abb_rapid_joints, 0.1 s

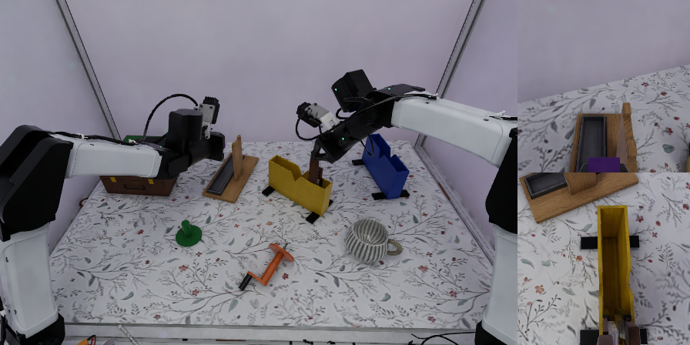R joints 29 110 103 -47 -11 -17, 425 -127 202, 38 45 -81, 76 -65 0, 10. L joints -31 111 76 16 -12 -5, 513 133 195, 89 -29 -35, -31 -95 0, 17. Camera -166 -6 654, 76 3 -65, 3 -100 -2
T_ROB_R: MoveAbsJ [29.3,109.8,102.9,-46.9,-11.0,-17.0], vmax, fine, tool0;
T_ROB_R: g_MoveTo 9.7;
T_ROB_L: MoveAbsJ [-31.4,111.0,75.8,15.5,-12.3,-4.6], vmax, fine, tool0;
T_ROB_L: g_MoveTo 16.8;

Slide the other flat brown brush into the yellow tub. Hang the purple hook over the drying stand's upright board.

T_ROB_R: MoveAbsJ [29.2,109.5,96.8,-40.5,-11.2,-16.9], vmax, fine, tool0;
T_ROB_R: g_MoveTo 8.0;
T_ROB_L: MoveAbsJ [-31.6,110.7,75.8,15.4,-12.6,-4.4], vmax, fine, tool0;
T_ROB_L: g_MoveTo 0.0;
